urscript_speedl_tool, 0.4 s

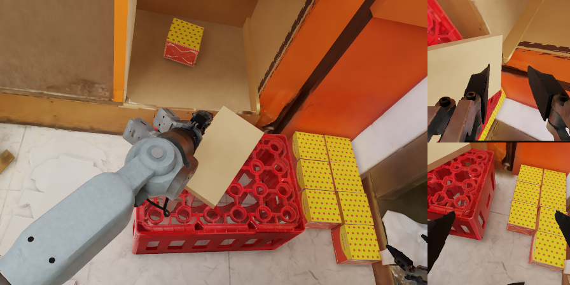R 552 603 186, -22 60 77, 96 0 27, 92. L 154 687 466, 43 55 72, 28 -84 47, 37. Camera 863, 21 84 50, 97 -24 0

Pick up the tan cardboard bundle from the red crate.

speedl(in_tool([0.000, 0.000, 0.000, 0.00, 0.00, 0.00]), a=5) # right
rq_move(0) # right
speedl(in_tool([0.027, 0.021, 0.093, 0.16, -0.10, 0.06]), a=5) # left
rq_move(109) # left
